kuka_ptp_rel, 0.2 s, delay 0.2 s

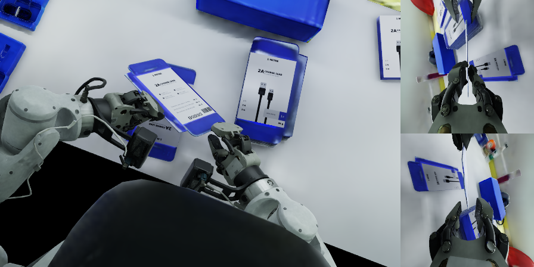R joints -92 -58 52 -121 -120 -23 14, 327 19 141, 57 72 -39, 70 -18 69, 32. L joints 106 -57 -88 -128 140 -51 20, 323 145 164, 45 -66 -60, -70 15 -70, 2. Camera 185 0 1037, 14 5 -99, 35 -94 0

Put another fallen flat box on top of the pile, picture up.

R: PTP_REL {A1 0.39, A2 -0.28, A3 -0.18, A4 0.34, A5 -0.02, A6 -0.12, A7 0.03}
R: GRIP(32.0)
L: PTP_REL {A1 -0.31, A2 3.12, A3 1.23, A4 -0.12, A5 -4.15, A6 1.82, A7 -3.28}
L: GRIP(0.0)
